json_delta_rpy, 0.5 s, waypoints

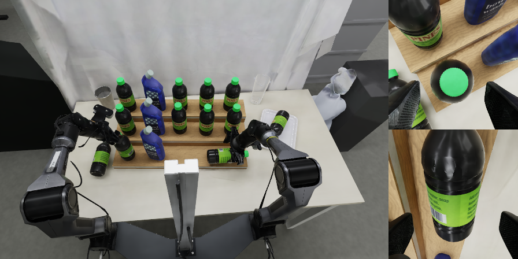R 288 -204 124, 12 35 -93, -99 -3 -14, 86. L 333 266 236, 39 -25 -89, -54 -84 0, 64. Camera -159 -22 976, 56 -4 -83, -6 -100 0

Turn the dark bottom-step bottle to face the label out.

{"right": {"position": {"x": 1.0, "y": 0.3, "z": 0.7}, "rotation": {"roll": 0.0, "pitch": -0.2, "yaw": 0.0}, "grip": 0.88}, "left": {"position": {"x": 9.5, "y": -8.6, "z": -26.0}, "rotation": {"roll": -0.1, "pitch": 0.2, "yaw": -0.4}}}
